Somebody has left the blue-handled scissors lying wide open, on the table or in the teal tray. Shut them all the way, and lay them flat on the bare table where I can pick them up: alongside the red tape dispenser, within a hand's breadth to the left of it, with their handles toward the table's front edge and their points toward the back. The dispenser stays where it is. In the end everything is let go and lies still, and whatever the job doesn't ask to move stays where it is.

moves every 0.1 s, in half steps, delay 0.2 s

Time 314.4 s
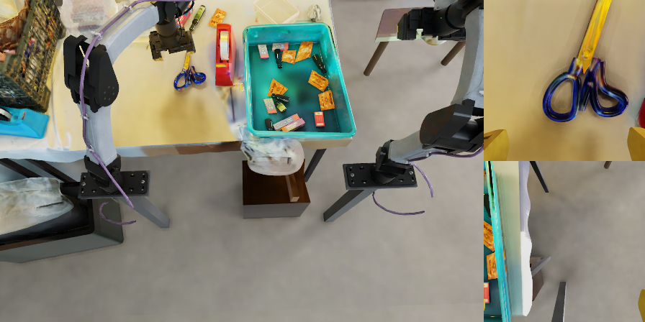C569 R607671402496590543600504501093 L443712416495599515597501525070

done
